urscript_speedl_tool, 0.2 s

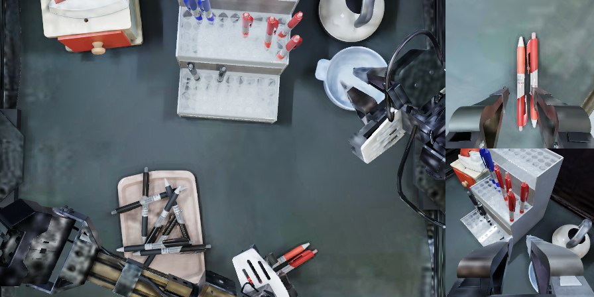R 182 588 106, -54 59 60, 75 1 66, 16. L 105 815 -202, 22 97 13, 51 0 -86, 27. Camera 852, 1 100 2, 100 -1 0

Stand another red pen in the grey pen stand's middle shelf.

speedl(in_tool([0.000, 0.000, 0.000, 0.00, 0.00, 0.00]), a=5) # right
rq_move(190) # right
speedl(in_tool([0.004, -0.001, 0.032, 0.00, 0.00, 0.00]), a=5) # left
rq_move(141) # left
